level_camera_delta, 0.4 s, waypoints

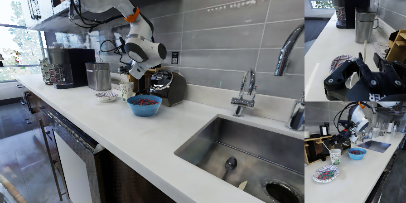R -176 101 873, -65 33 68, 72 -1 69, 34. Camera 437, 0 31 95, 100 0 0

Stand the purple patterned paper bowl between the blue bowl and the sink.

R506496473501495490499
